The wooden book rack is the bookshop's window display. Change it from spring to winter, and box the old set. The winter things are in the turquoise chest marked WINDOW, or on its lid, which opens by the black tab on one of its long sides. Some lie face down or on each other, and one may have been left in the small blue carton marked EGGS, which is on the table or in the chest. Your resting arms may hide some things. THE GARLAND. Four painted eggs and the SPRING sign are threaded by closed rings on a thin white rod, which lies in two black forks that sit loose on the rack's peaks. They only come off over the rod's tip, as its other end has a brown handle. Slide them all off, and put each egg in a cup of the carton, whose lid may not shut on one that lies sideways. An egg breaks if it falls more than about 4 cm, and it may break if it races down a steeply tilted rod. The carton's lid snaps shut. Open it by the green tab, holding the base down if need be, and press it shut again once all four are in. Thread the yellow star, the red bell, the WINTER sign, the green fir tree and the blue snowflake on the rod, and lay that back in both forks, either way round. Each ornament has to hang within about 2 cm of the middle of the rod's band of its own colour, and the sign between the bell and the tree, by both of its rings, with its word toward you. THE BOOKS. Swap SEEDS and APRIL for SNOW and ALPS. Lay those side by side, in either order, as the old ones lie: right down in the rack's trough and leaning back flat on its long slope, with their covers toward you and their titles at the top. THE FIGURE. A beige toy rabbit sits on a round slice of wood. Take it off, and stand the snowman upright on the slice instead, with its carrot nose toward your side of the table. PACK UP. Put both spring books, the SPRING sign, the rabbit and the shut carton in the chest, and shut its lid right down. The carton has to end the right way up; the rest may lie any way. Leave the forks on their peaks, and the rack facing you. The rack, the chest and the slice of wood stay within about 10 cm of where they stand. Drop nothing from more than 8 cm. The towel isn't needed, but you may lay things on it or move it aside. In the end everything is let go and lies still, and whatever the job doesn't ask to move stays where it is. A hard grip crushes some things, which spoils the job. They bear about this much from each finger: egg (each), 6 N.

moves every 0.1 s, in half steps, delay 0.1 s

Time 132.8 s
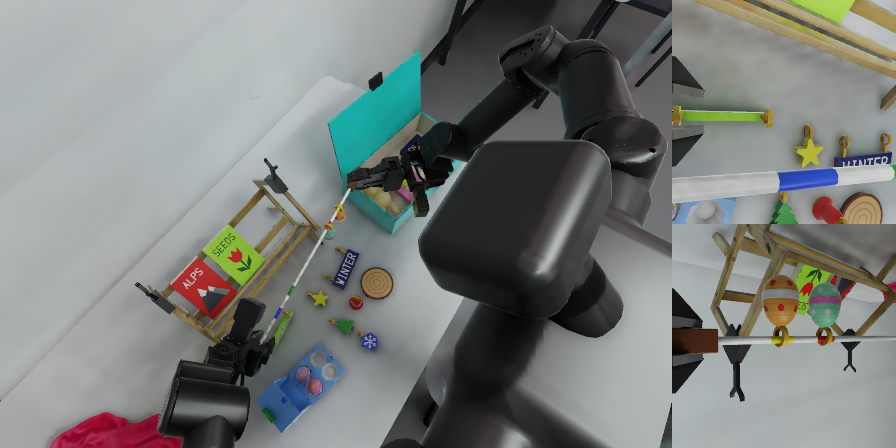C564 R509697374402500481501400499019e604622389 L459721282522589540591495460021e466632189

R469506414497494500481 L424396464490490503500
R476506431498496497479 L436388480493492500510e495462486
R485504446499496498477 L445380496496492501510e494470495
R494506472499496498475 L496404542502496503506
R502506486500498497473 L543428582510502503500
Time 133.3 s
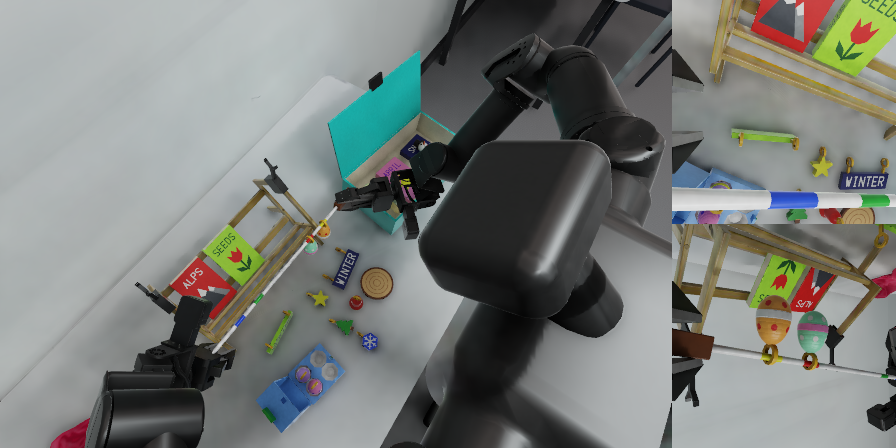C564 R502697360402498481502400500028e600625389 L444697274519593532595491470030e464623185

R502504489500498497471 L584458607516510498500
R501502484499496498468 L589480608516510498500
R500502490500496500467 L595494602513510498500
R500502497500500500477 L593500596513510498500
R500500500500500500482 L593500596513508498500e509570573
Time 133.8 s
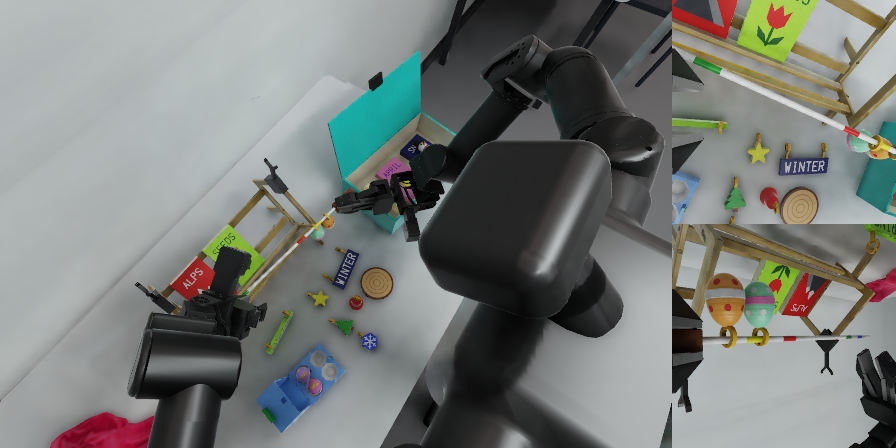C564 R502698359402500479500400500018e599625389 L462690298520589541593495464031e461631198

R500498500500500500482 L592500594513508498500e514570579
R500498500500500500482 L592500591515508497500
L586500586513508498500
L572500571509506498500
L560500558506506498500
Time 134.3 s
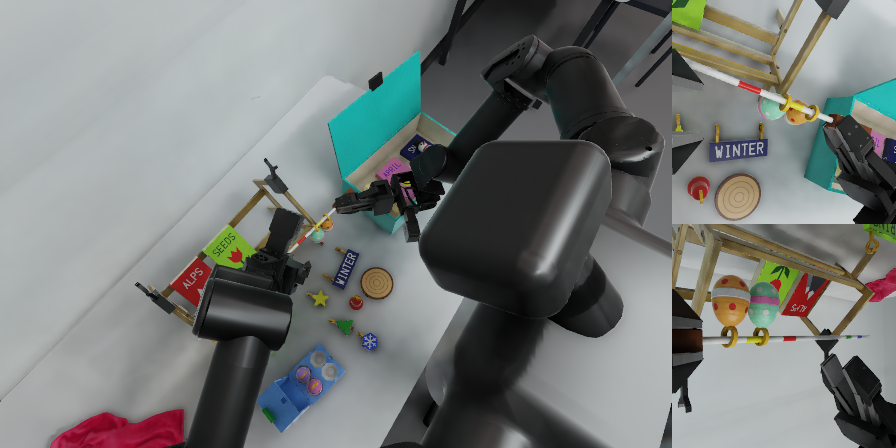C564 R502698358402500479500400500018e599625389 L483690320523584550591499459031e464645216

L540500540504504499500
L526502525
L511502512
L505500504e496494501
Le495494496
